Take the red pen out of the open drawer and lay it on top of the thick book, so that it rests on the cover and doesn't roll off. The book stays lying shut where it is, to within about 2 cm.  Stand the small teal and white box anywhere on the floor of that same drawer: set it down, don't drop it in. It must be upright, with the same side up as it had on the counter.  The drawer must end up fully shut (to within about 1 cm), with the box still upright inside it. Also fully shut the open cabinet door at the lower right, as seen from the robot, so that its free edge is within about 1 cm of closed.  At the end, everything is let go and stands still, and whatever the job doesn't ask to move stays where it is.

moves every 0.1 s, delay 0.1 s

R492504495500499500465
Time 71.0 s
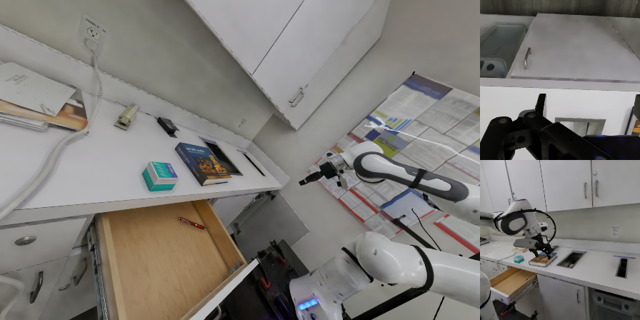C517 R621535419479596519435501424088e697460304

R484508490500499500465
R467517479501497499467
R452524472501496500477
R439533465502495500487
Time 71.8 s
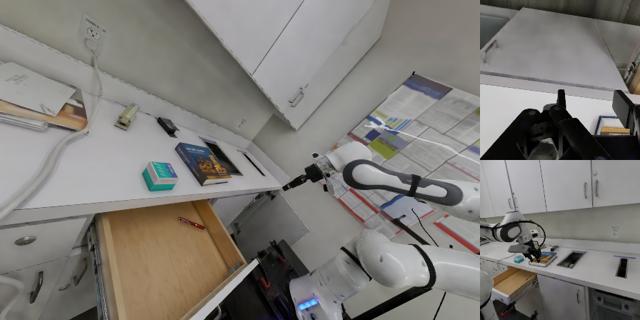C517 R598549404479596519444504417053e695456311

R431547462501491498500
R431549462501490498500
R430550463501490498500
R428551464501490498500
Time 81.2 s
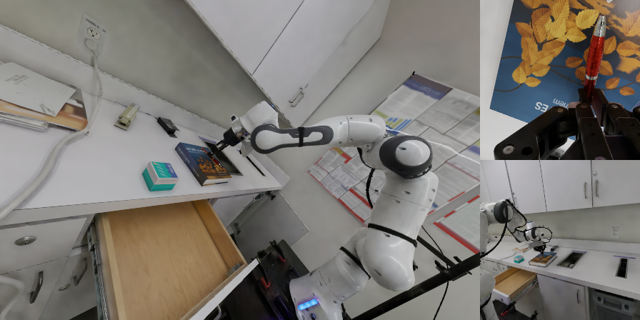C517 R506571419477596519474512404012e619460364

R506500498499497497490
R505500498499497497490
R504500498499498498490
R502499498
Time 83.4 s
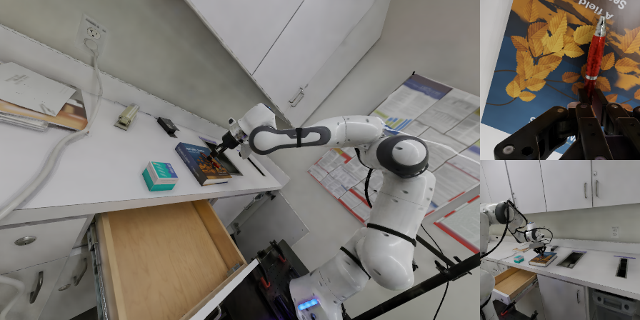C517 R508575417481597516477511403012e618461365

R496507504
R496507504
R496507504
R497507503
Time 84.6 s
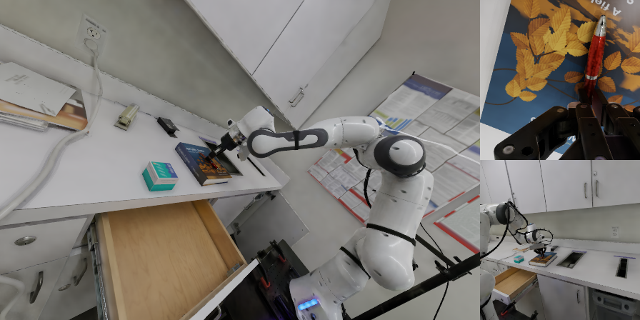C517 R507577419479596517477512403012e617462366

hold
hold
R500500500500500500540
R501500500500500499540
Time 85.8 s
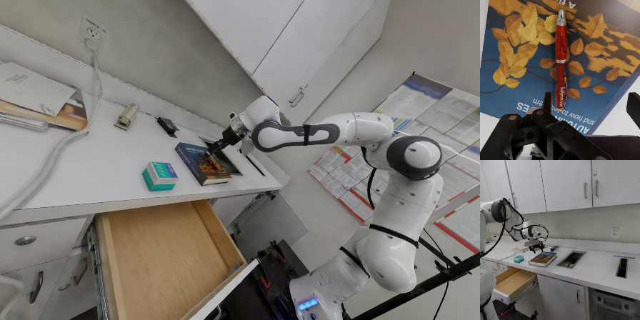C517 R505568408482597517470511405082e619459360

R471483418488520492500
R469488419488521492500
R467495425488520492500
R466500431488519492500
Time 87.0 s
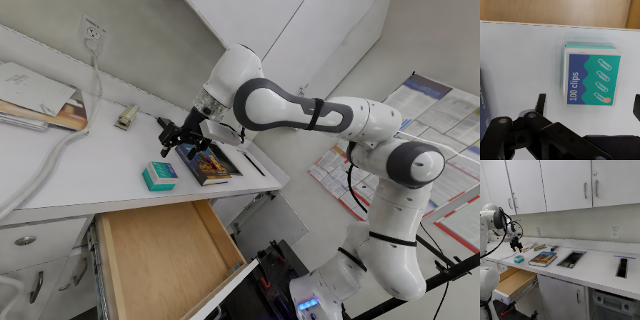C517 R485566357498600504435502424088e603469349

R498497492495501497500
R499496493495501497500
R500496492495500498500
R500496492495500498500
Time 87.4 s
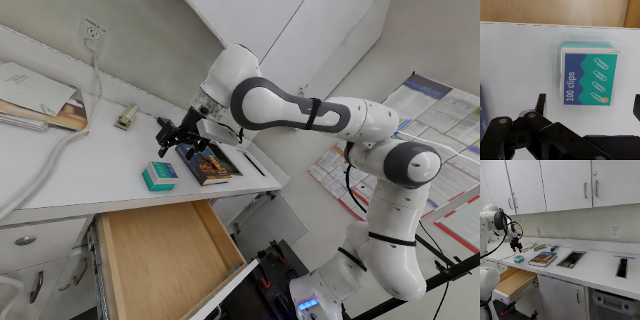C517 R484567357498600504434502425088e601470349

R500497494496500498500
R500498496497499499500
hold
hold
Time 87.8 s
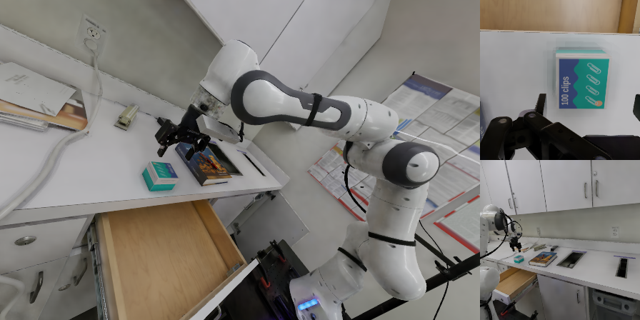C517 R484565355500600500433500425088e601471349

hold
hold
hold
hold
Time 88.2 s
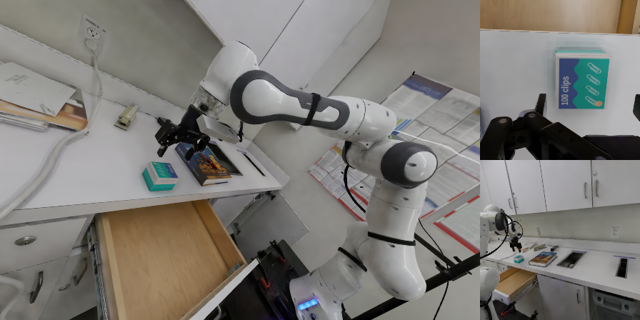C517 R484566355500600499434500425088e601471349

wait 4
R499511502
R498523503501501500500
R498536503
R497545503
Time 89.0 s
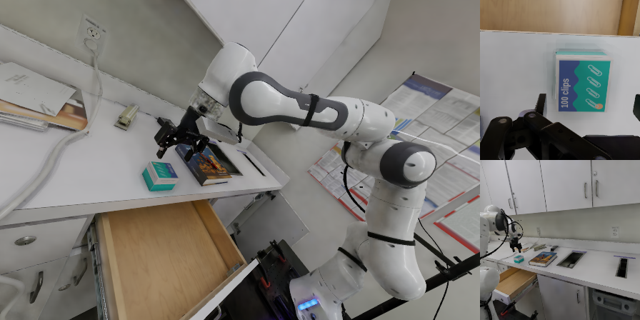C517 R484567355501600499435500424088e600472349

R496548504
R496547504
R496538505502501502500
R497530505503501502500
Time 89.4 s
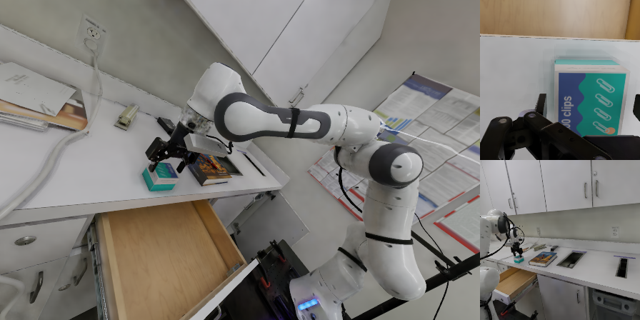C517 R484581354502600498434500425088e597476351

R497517505503501502500
R497509504503501503500
R497503504503501503500
R497501504504501503500
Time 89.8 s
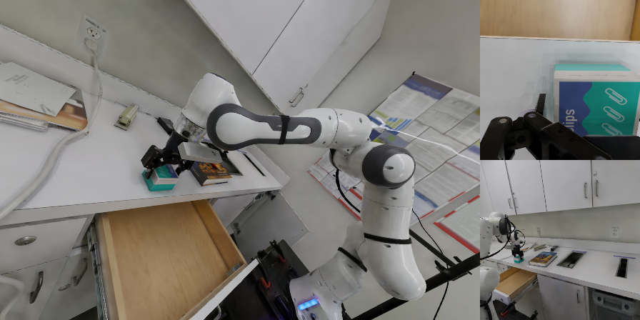C517 R484587354502600497434499425088e595479351

R498502504503501502500
R498502504503501502500
R499502504503501502500
R500502503503501501500
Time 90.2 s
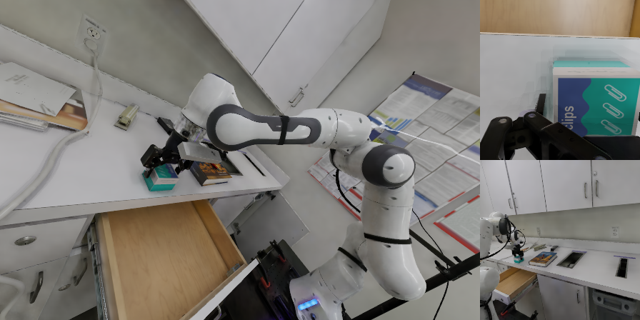C517 R483587355501600498434499425088e595479351

R502500501
R502499500
R502497500
R502497500
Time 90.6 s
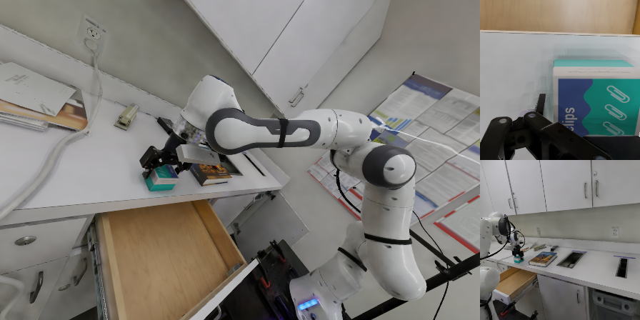C517 R483588355500600500434500425088e595479350

R502497501
R501498501
hold
hold
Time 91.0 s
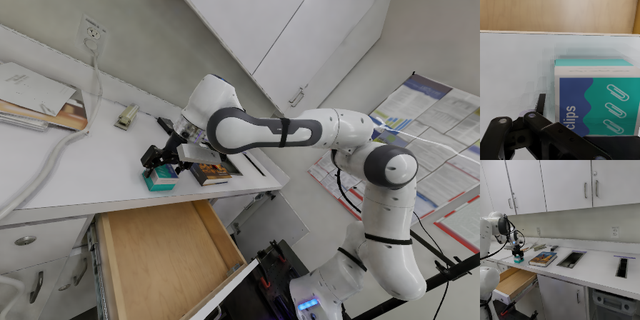C517 R483587356500600500433500425088e595478350

hold
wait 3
R500500499500499500460
R500500499500499500460
R500500499500499500460
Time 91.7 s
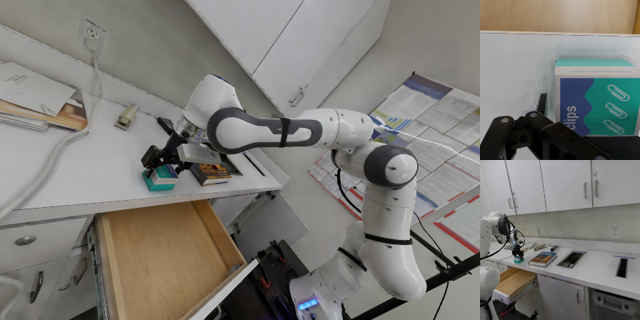C517 R483587356500600500433500425081e595478350

R500500499500499500460
R500501499500500500460
R500501499500500500460
R500501499500500500460
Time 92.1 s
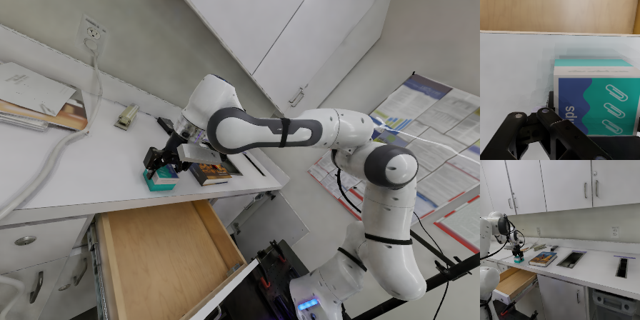C517 R483587356500600500433500425070e595478350

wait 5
R500500500
hold
hold
R502491498
R504481496
R516474487
R529469478
R548474465
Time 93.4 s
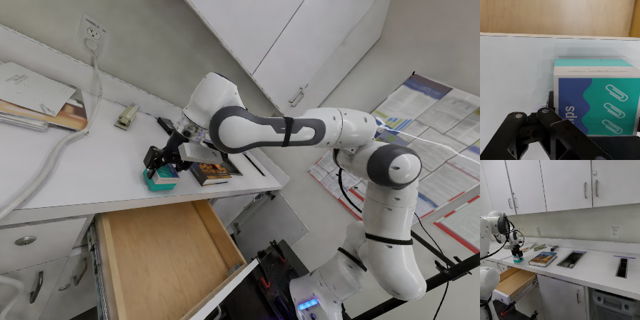C517 R484585353500600500434500425070e597476349

R561482456
R567498452
R570511452
R565527457
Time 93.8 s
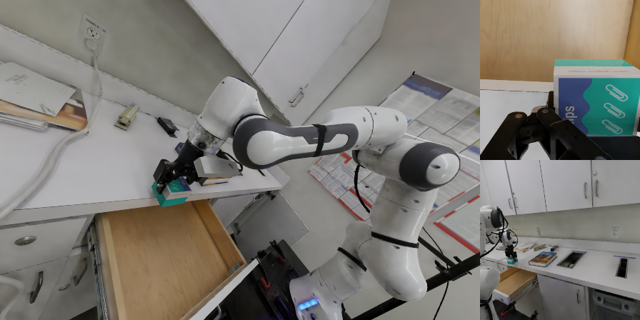C517 R499582340501600501435502424070e606466345

R560538462
R548549471
R537556477
R523556486
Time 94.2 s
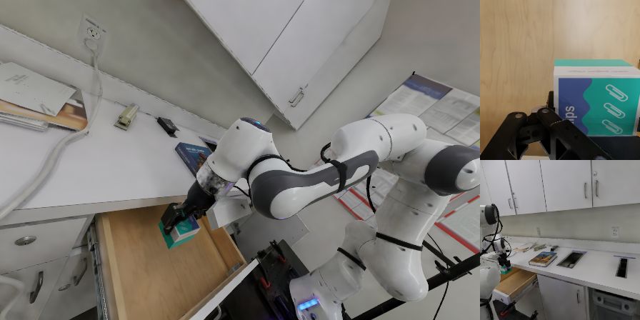C517 R517596327502600500435501424070e610461341

R511556492
R500550498
R493545500
R489534502
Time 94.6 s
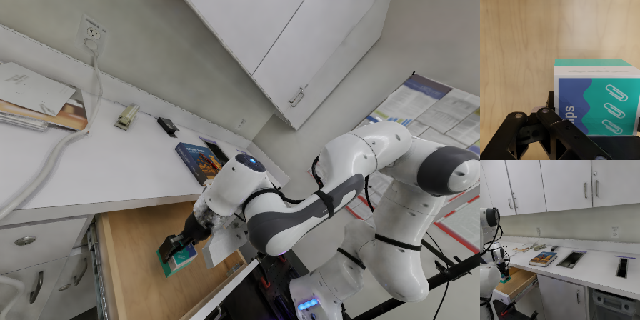C517 R525612323502600500435501424070e606465340

R487524502
R485513503
R484505503
R483501503
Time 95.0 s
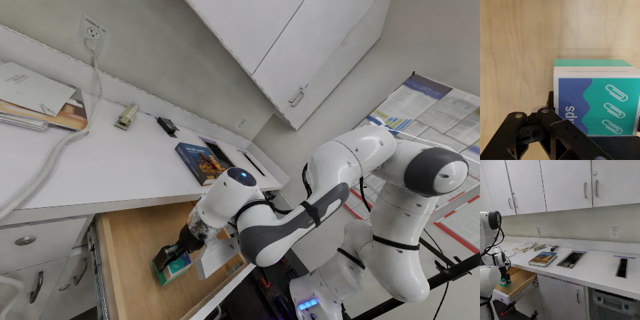C517 R526620323502600499434501425070e602469340

R484499503
R485499503
R485500504
R487501503
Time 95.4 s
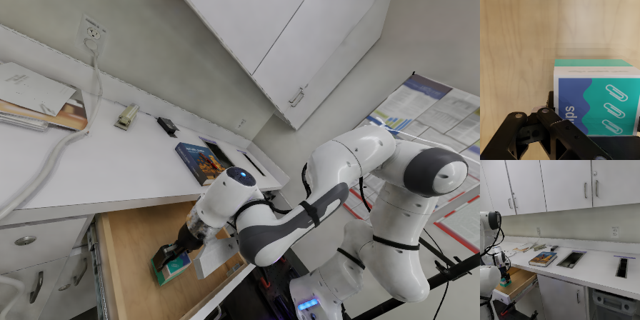C517 R525620323501600500434501425070e601469340

R491502502
R496502501
hold
hold
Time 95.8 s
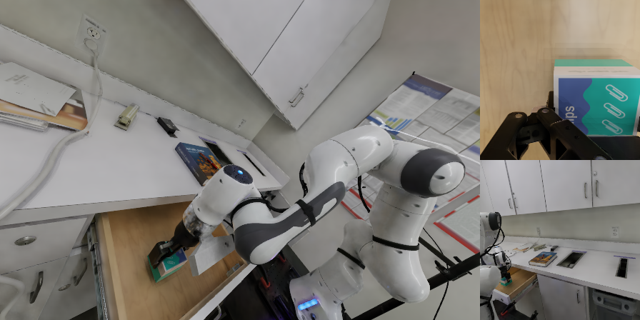C517 R522620324500600500433500425070e600470339

hold
hold
R501499500
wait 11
R501505500
R501512500
R501516500
R501519500
R499518499
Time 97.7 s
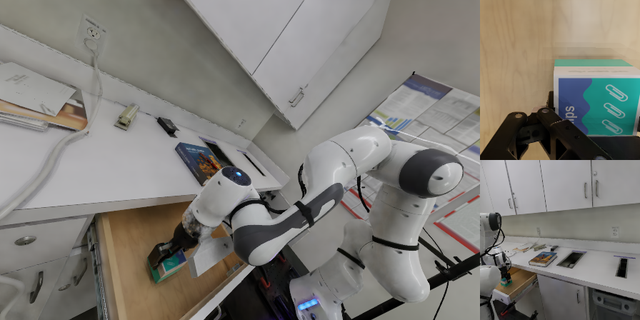C517 R522622324501600501434501425070e600471339

R497515499
R495512499
R494510499
R494508499
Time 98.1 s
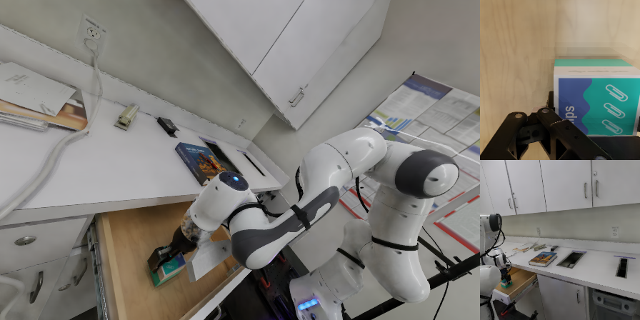C517 R524624324502600501434502425070e598473339

R494507499
R494506499
R494506499
R494506499
R495506499
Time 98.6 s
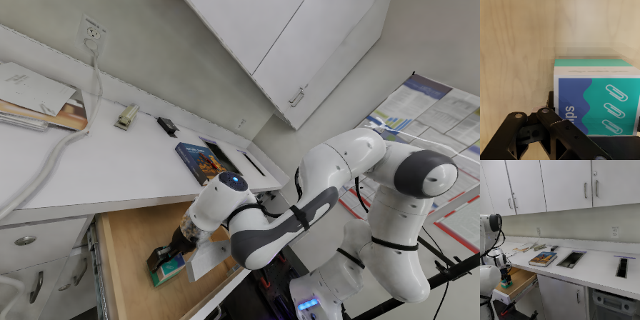C517 R523625324501600501433501425070e598473339

R496505499
R498503499
hold
hold
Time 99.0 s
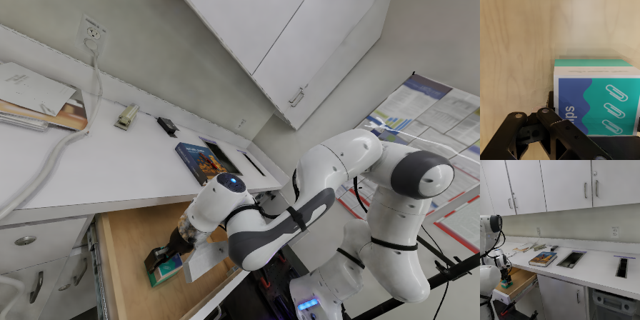C517 R522626324500600500433500425070e597474339

hold
hold
R500500500500500500518
R500500500500500500518
R500500500500500500518
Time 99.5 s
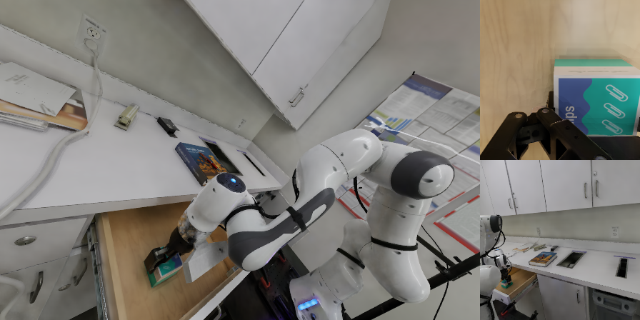C517 R522626324500600500433500425073e597474339

R500499500500500500513
R501489500
R501479501
R502466501
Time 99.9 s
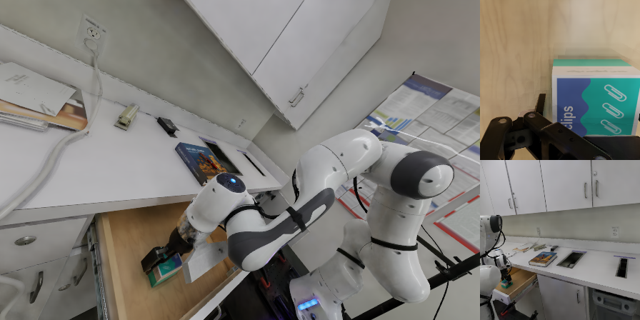C517 R522626324500600500433500425088e597474339

R504455500
R516444495501500499500
R529437490502500499500
R552438479503501501500
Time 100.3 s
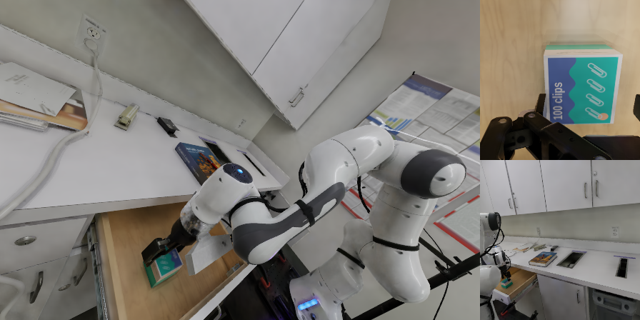C517 R518617323496600501434498425088e602469338

R571440470505501503500
R588451463507501504500
R595461460509501506500
R593476463509501508500
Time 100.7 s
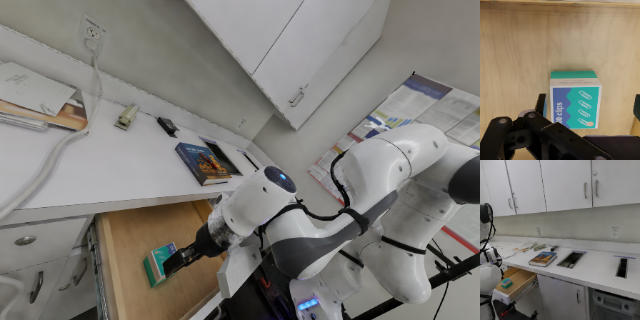C517 R532603313493600506433500425088e616458333

R589487467508502508500
R576502475506502507500
R563512481504502506500
R544520490503502505500
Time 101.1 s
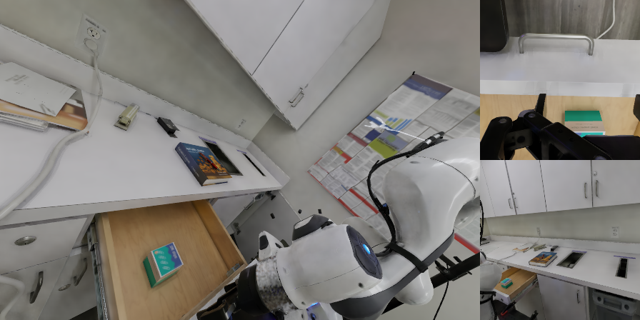C517 R556601299485598515433501426088e629451328

R530525496502502504500
R517523500
R509521502
R505514502
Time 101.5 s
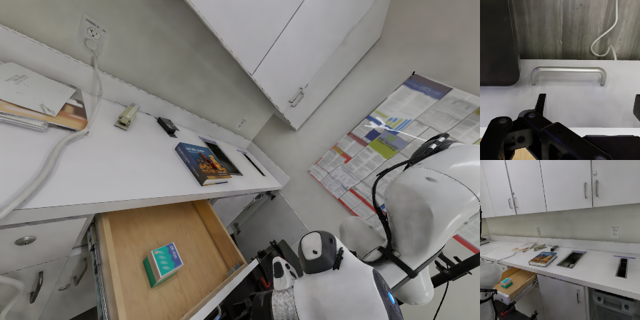C517 R565608297481597517432500426088e629451325

R500507502
R498502501
R498500500
hold
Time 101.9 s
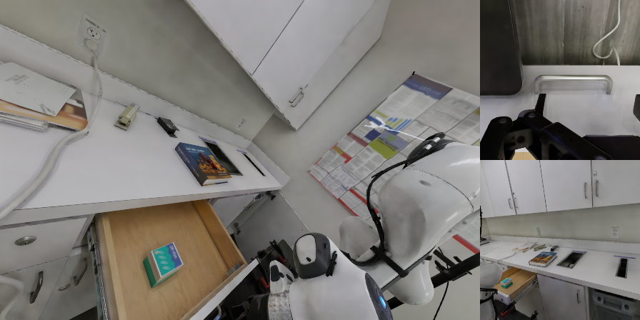C517 R566611297482597517432500427088e626453324

hold
hold
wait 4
R496501504500500500460
R492503508500500500460
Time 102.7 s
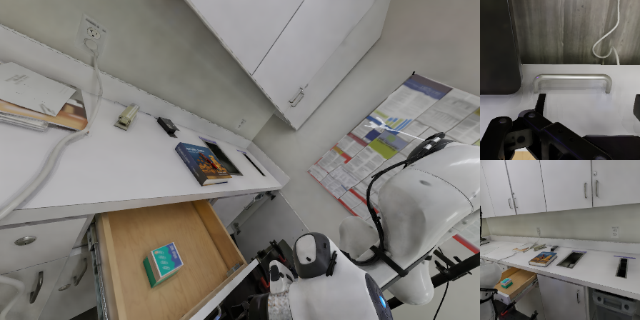C517 R566610297481597517432500427087e626453324

R488504511500500500460
R486505513500499500460
R485505514500499500460
R485505515500499500460
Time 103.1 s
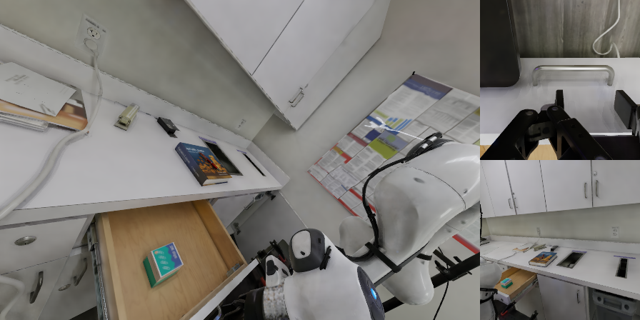C517 R563611300481596518432500427051e625453324

R479505520502499501460
R473505526503499502464
R462504537505500504474
R453502544506501505484
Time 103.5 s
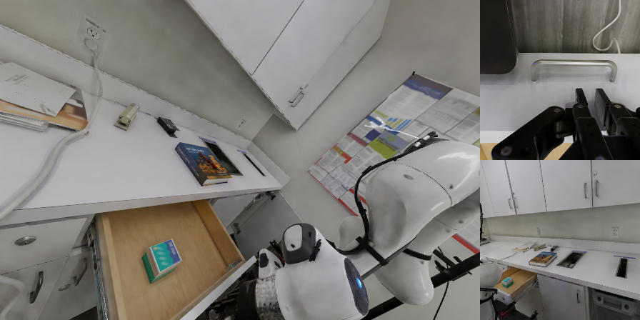C517 R559612304479596519433500426011e622455325

R446501548506501506493
R443500549507501507500
R444501549507501507500
R445501548507501507500
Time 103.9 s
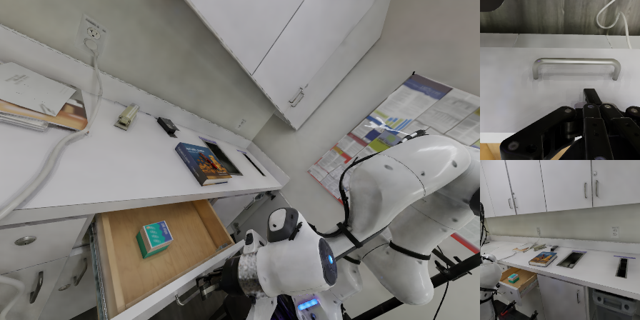C517 R545612317474593524433500426000e617457326

R446502546507501507500
R447502546507501507500
R447502545506501507500
R447502545506500507500
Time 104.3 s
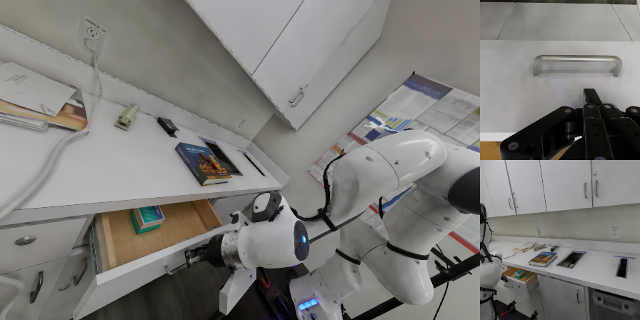C517 R531612331467589530432500426000e611461328

R449502543506500506500
R452502540505500506500
R458502534504501505500
R463502529504501505500
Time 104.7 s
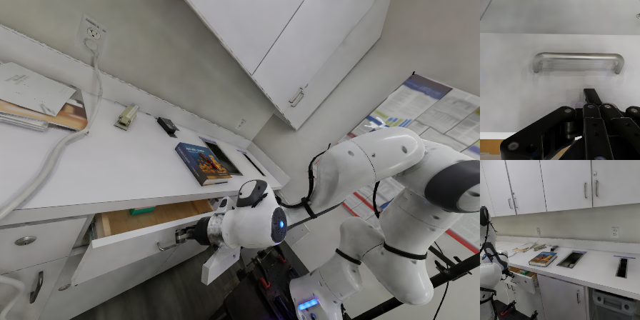C517 R518612343462585536432501426000e605466329

R469503524502500503500
R473503520
R477502517
R480501515
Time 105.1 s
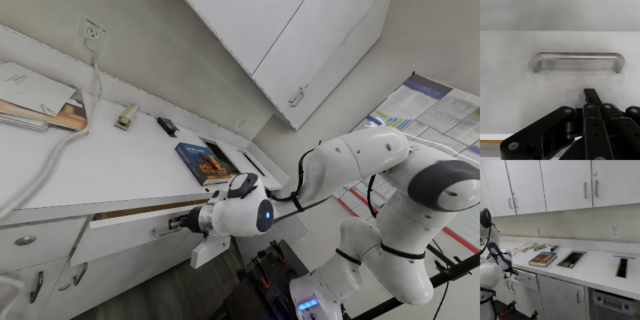C517 R510613350459583538432500427000e602469330

R482501513
R483500512
R487500509
R490500506
